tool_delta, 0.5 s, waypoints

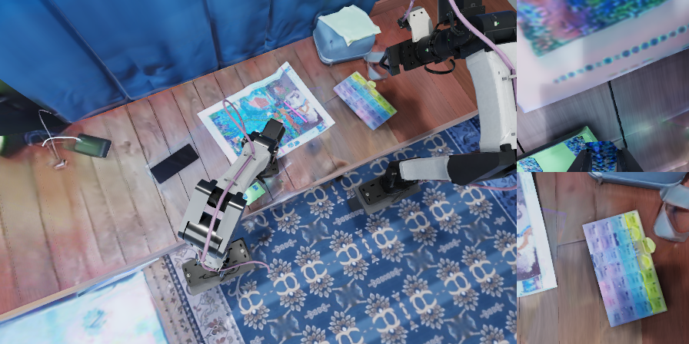R 374 618 486, -18 87 45, 93 -1 38, 90. L 11 871 239, 0 100 0, 98 0 18, 12. Camera 931, 1 96 27, 100 -1 0

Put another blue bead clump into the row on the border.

R500500500 L564580493501499595495
